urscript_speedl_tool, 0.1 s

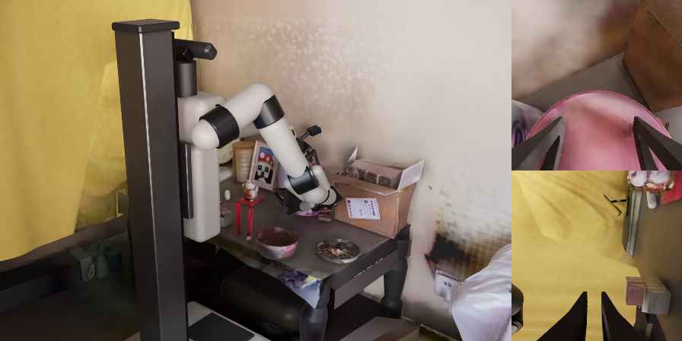R 76 769 1889, -71 -6 71, -4 100 5, 11. L 220 714 2049, 67 70 25, 35 0 -94, 58. Camera 905, 0 34 94, 100 0 0

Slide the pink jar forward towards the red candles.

speedl(in_tool([0.000, 0.000, 0.000, 0.00, 0.00, 0.00]), a=5) # right
rq_move(222) # right
speedl(in_tool([-0.081, 0.000, -0.076, -0.01, -0.31, -0.01]), a=5) # left
rq_move(92) # left
